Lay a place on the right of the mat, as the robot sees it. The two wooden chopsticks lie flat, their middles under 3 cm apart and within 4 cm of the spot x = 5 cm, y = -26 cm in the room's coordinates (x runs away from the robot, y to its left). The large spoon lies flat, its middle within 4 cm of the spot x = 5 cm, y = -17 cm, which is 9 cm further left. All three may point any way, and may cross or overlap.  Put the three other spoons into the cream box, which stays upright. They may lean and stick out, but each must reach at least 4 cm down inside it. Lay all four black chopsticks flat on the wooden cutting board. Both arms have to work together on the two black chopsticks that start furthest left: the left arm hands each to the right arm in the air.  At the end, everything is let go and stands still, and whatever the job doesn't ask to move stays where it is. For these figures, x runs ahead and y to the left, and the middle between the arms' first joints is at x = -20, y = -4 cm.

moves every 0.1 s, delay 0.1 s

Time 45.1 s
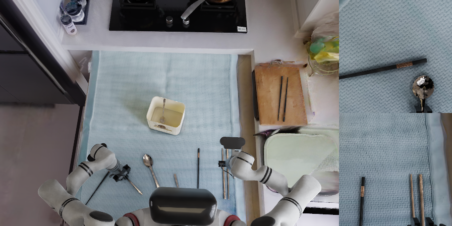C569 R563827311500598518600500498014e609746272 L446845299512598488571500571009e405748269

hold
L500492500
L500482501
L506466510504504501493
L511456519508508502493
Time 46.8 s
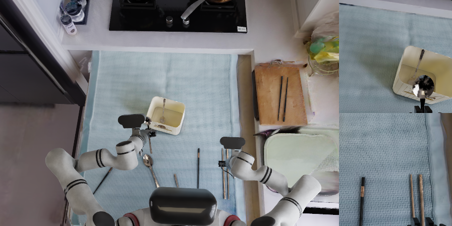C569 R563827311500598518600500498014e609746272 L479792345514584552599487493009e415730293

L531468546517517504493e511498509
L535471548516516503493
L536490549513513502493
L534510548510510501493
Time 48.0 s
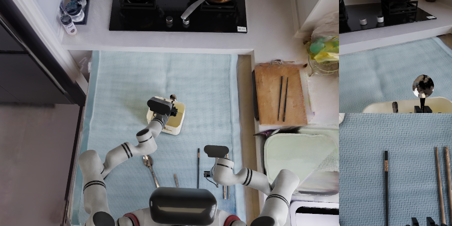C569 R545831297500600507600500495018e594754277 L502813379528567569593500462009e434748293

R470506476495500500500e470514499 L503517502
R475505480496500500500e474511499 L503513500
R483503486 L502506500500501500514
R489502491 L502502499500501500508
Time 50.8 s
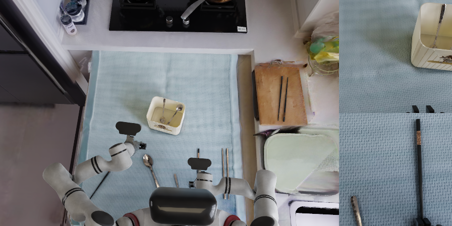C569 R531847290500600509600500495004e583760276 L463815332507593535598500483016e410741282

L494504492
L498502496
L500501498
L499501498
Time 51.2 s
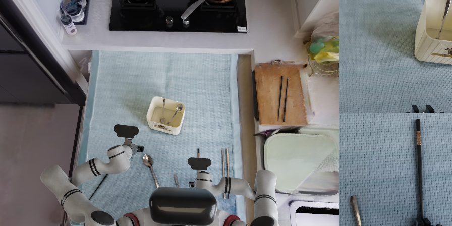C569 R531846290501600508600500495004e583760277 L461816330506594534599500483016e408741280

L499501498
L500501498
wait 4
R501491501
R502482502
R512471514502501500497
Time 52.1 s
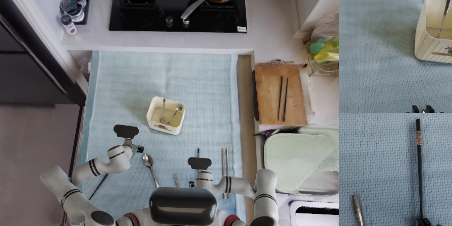C569 R531844290500600508600500495004e584759278 L461817330506594534599500483016e408741280

R523464524503501499497
R536466538505502498497
R542471545506502498497
R547476549507503498497
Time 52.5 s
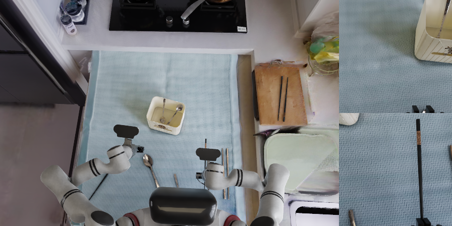C569 R541831300501599513600500494004e592752281 L461817330506594534599500483016e408741280

R546477549508503499497
R546478548508504499497e532481491
R546479548508504499497e527483490
R547480548507504499497
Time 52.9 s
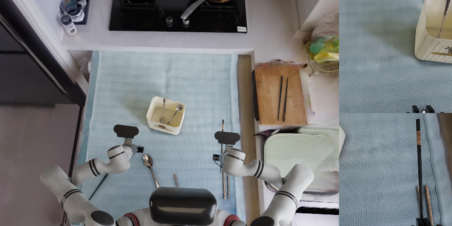C569 R559821320503597524600500491004e605743280 L461817330506594534599500483016e408741280

R547479548508504499497
R547478548509505499497
R546479547508504499497
R546481548508504499497
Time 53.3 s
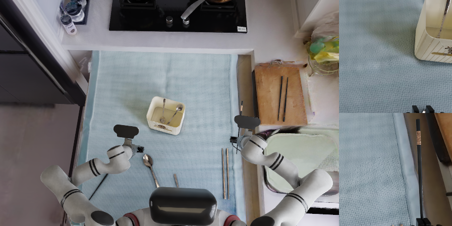C569 R578812339506594535599499486004e613735276 L461817330506594534599500483016e408741280

R546482548508504499497e506494496
R546486548507504499497e502498499
R545490548507504500497
R541494546506503500497 L503503495499498500510
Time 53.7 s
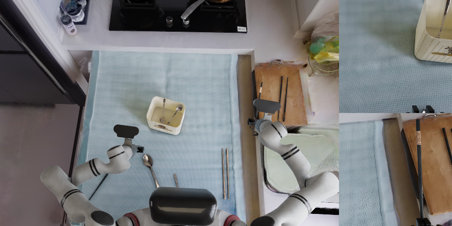C569 R598806358509589544598499482004e615732276 L461817330506594534599500483016e408742280

R538497544506503500497 L506506491498496500510
R530509537505502501497 L514511482496491499500
R523518531504501501497 L520514476494486499496
R514527520 L526518468491482498495
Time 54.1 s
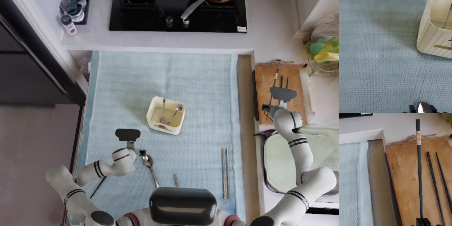C569 R615807374512586550598499479004e612732280 L464820324502596529600499495025e413746280

R506529513 L527519466490478498500
R500528506 L526519467490479499500
R497523503 L525517470491482499500
R496517501 L520514476494487499500e525519492
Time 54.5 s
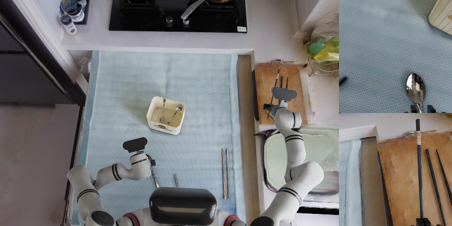C569 R619818379512585552598499479004e605735284 L473828309497599515597499525021e426755281

R497514499 L516512480495490499500e519515491
R498509498499500501514 L511509485497492499500
R498505497499501500508 L507506490498496500500
R499502499500501500505 L503503496
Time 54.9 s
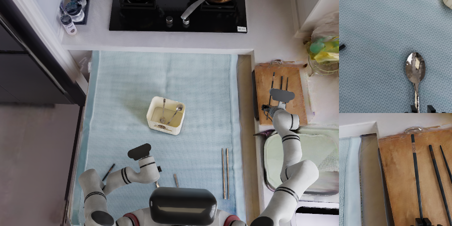C569 R618822379511585552598500478009e603737285 L479833301497600508593500538021e433761278

R499502499
R501502498
R501502498
R500501499
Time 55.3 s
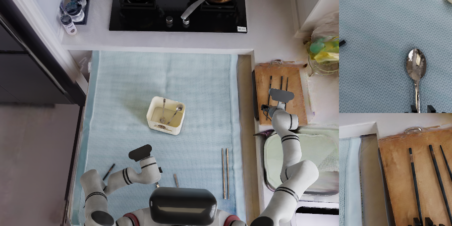C569 R618822379512585552598500478012e603737285 L479833301496600508592501539021e433761278

R500501499
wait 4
R499492499 L499506503
R499484498 L497512507
R492478485499498499500 L497518506500501499500
R484477470498497499500 L496522504
R477486455496495499500 L497521501
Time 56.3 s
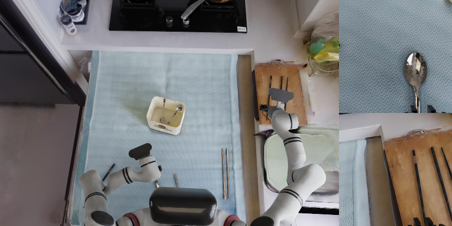C569 R612815376510585552598501479012e609736281 L479838303497600508592500538021e433761277

R475494446495494499500 L499517500
R471500443494493499500 L501511499e498498503
R470502444494493499500 L501507499e498496504
R471502450495493499500e507508481 L499504500500501500491
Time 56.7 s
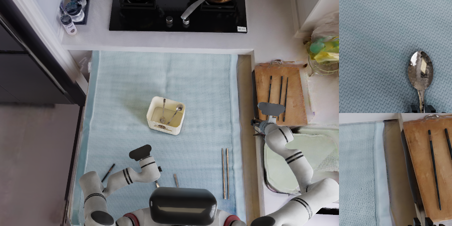C569 R598812355505588547599501488012e617735270 L478844303497600508592500538021e432762276

R473502454495494499500e503510484 L499503500500501500491
R478502462496496500500 L499503500500501500494
R481502469497497500500 L499502499
R488502479 L499501499500500500488
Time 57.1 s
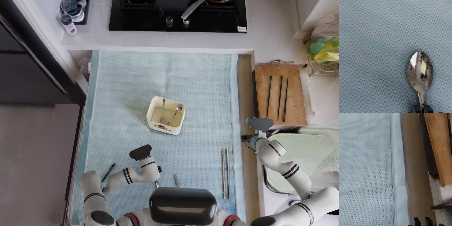C569 R587812339501591542600500496012e619738264 L478845304497600508593499538012e432761277

R491501486 L499501499500500501489e498496505
R497501493 L500501499500500500493e498496505
R499501497 L500500499500501500493
L499500499500500500493
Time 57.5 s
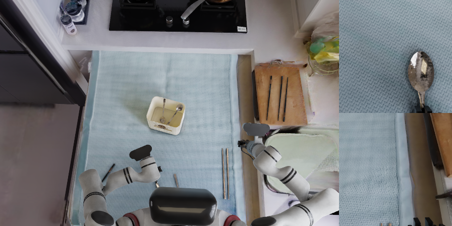C569 R583813334501591541600500496012e619739262 L478846304497600508593500537008e432760278

hold
hold
hold
hold
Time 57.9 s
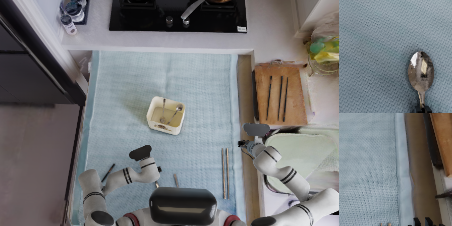C569 R584813334501591541600500496012e619739262 L478846304497600508593499538008e431760278

hold
L501492500
L502484500
L521475504501503497493
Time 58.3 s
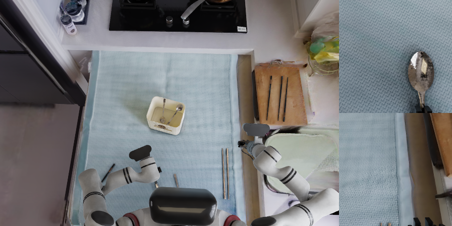C569 R584813334501591541600500496012e619739262 L478844303497600508593500538008e432760279

L537472505501506495493
L558479506502510492493
L566488506503512490493
L571494506503513488493
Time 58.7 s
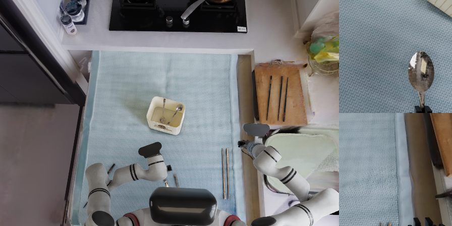C569 R584813334501591541600500496012e619739262 L494835304505599509596493528008e439758283

L569497506503514488493
L565498505503513488493e524492512
L562498505502511489493e523490513
L553501505502510491493
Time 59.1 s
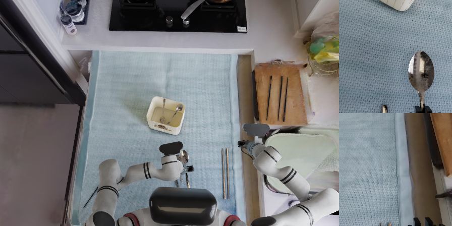C569 R584813334501591541600500496012e619739262 L521835305523597509597476510008e450757286

L550502504502508492493
L541507502501506494493
L535510502501505495493e521490507
L523513501500503497493e516490507
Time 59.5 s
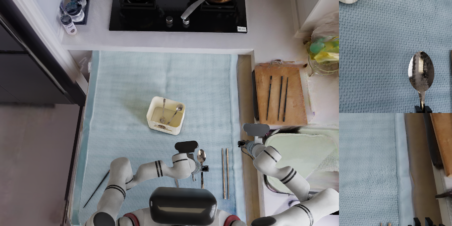C569 R584813334501591541600500496012e619739262 L538838306533594508595467499008e459755287

L514514502
L507512501
L505509498
L503504499501500500514e502491508
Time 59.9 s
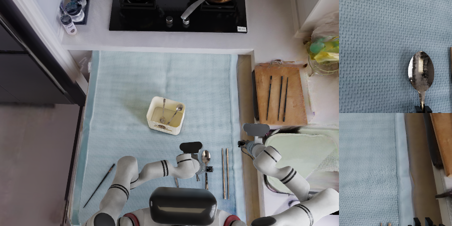C569 R584813334501591541600500496012e619739262 L543843306534594507594466497008e464753288

L502500499501500500508e501488511
L502497503501501499505
L502498502
L502499500
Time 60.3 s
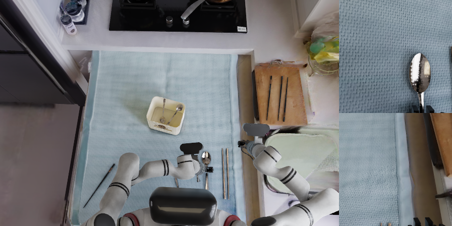C569 R583813334501591541600500496012e619739262 L543844306534594508594466497016e464751291

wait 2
L500492500
L499485499
L484479492497498503500
L470476484495496507500e484482517
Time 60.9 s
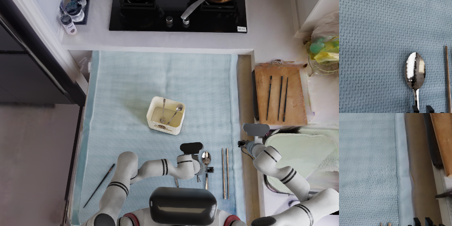C569 R583813334501591541600500496012e619739262 L542840305534594507594466498016e462750292

L457483475490493511504e486482516
L449490471487492514500
L450495471487491514500
L455497472488491513500
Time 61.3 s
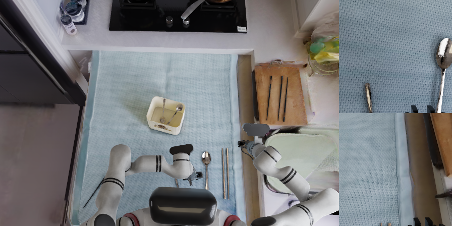C569 R583813334501591541600500496012e619739262 L525833295518598496598482512019e457745297

L463499476490493510500
L470499481492495507500
L479499487495497505500
L485499491497498503500
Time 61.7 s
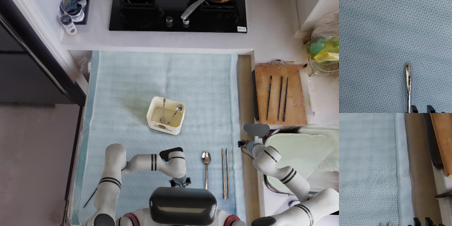C569 R583813334501591541600500496012e619739262 L511833286506599485597498522019e454744298

L493500495
L496501498e498495503
Le500495503
hold
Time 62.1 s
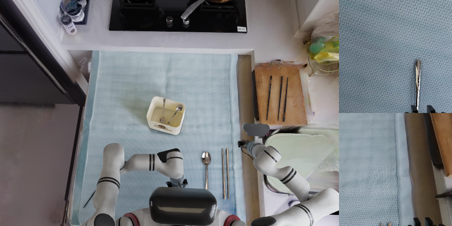C569 R583813334501591541600500496012e619739262 L508833285504598483597500523019e452744298

hold
hold
L499502505
L498505510
L497511516
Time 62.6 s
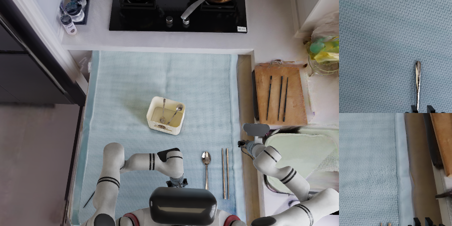C569 R583813334501591541600500496012e619739262 L508833286504598483597500523019e452743298

L498516517
L499519511
L500519504
L500516501
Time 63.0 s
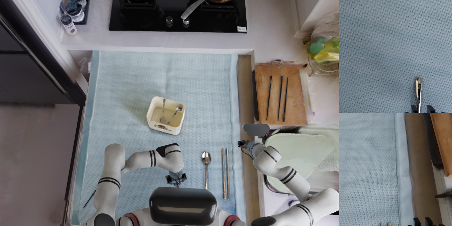C569 R583813334501591541600500496012e619739262 L507840292504598483597500523019e453744297

L500513500
L500509499
L500506499e502496502
L499504500500500500492e501495504
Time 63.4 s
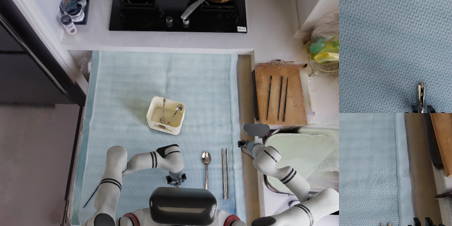C569 R583813334501591541600500496012e619739262 L507844292504598483597500523019e454746296

L499502502501499500492
L499502502501499500494
L500502500
L500502500500500500489
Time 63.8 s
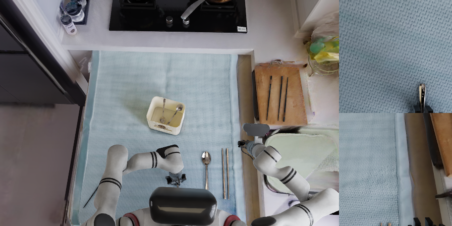C569 R583813334501591541600500496012e619739262 L507845292504599483597500524012e454745297

L500501500500500500489
L500501500500500500495
L500501500500500500495
L500501500500500500495
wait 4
L500491501
L500482501
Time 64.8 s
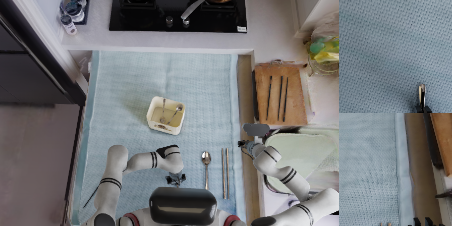C569 R583813334501591541600500496012e619739262 L507845292504599483597500524007e454744297

L498466512504502500495
L495455522508504501495
L493451538514506501495
L492452546517507501495
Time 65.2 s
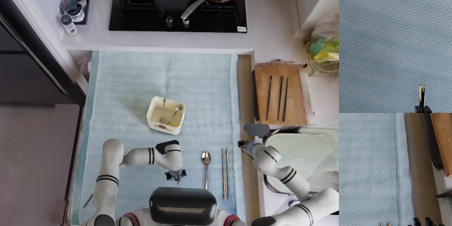C569 R583813334501591541600500496012e619739262 L506831297504599491598498520007e451737302

L490455553520507501495
L490457554521508501495
L490458554522509502495
L491458553522508502495e490481503
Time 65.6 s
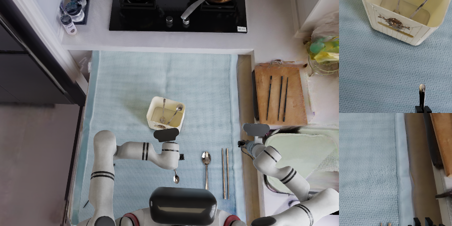C569 R583813334501591541600500496012e619739262 L504813318504598518600494508007e447725306

L491458553522508501495e487486501
L491458553523509501495
L489459554522508501495
L490460554521508501495
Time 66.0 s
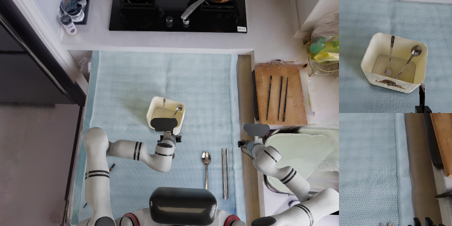C569 R583813334501591541600500496012e619739262 L501796340508588547600494493007e442718307

L489464557520507501495
L488469558518507501495
L488487560514505501495e481513493
L487504560511503501495e487524493
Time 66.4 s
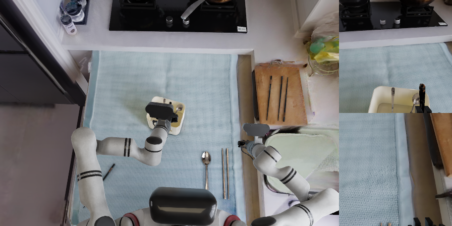C569 R583813334501591541600500496012e619739262 L499782363514572568598499480007e435714306

L492535538505501500495
L496554520
L501561504
L501554501
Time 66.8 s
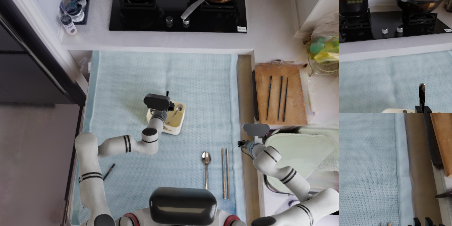C569 R583813334501591541600500496012e619739262 L496797378515567573598501479007e434727303

L502546498e507534488
L501541498e507529488
L501533498
L501527498
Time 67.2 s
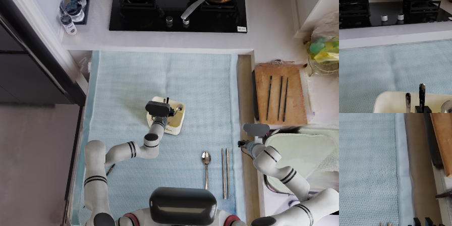C569 R583813334501591541600500496012e619739262 L496815379515567573598501479007e437739299

L501518499
L500513499
L501506500500500499514
L500502500500500499511
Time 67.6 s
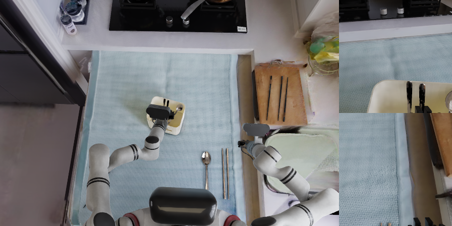C569 R583813334501591541600500496012e619739262 L496822378516567573598500479008e439743297

L500500500500500500508e502492505
Le502492505
L500498502
hold
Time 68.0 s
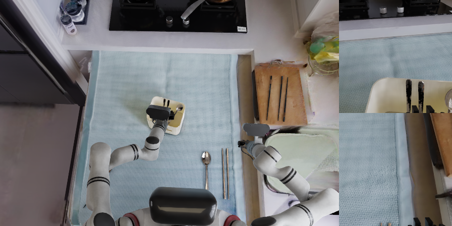C569 R583813334501591541600500496012e619739262 L496822378516567573598500478016e440742298

hold
hold
hold
hold
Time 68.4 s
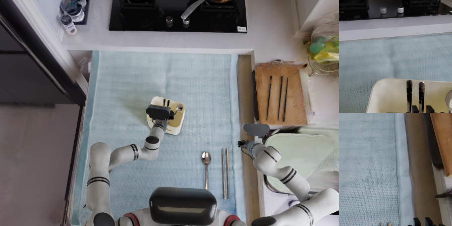C569 R583813334501591541600500496012e619739262 L496822378516567573598500479016e439742298

hold
hold
L500492498
L500484496
L496469491499501501500
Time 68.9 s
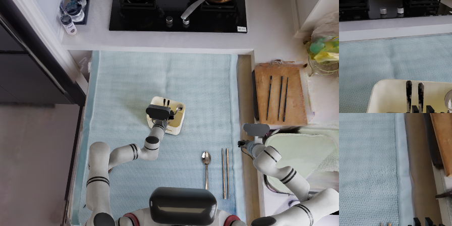C569 R583813334501591541600500496012e619739262 L496820378516567572598500479016e438740299

L491459486497501501500
L478462475495502502500
L468470463494503503500
L458488455492503504500
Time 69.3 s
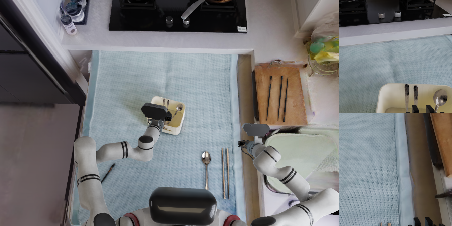C569 R583813334501591541600500496012e619739262 L491806368518571568597500475016e428729300

L455501454492503504500
L454512453491504504500e458489472
L456514453490504504500e461490469
L456516453489503503500
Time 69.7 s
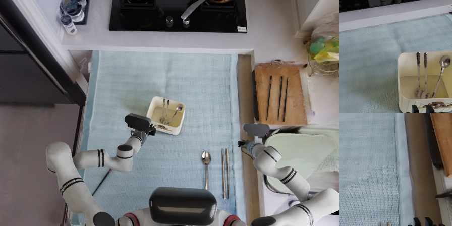C569 R583813334501591541600500496012e619739262 L474806350517580558595503468016e411720293

L457518453489504503500
L456519453489505504500
L458519453489505504500
L458519454490504504500e481484471
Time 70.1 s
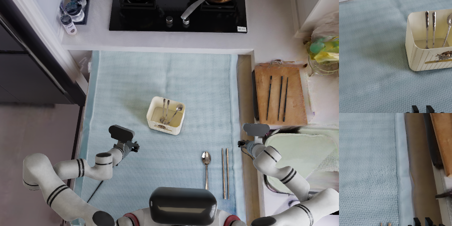C569 R583813334501591541600500496012e619739262 L456814332516589544592503461016e399713282

L458519453489504504500e484487471
L458519452489504503500
L458518453490503503500
L458519453490503504500
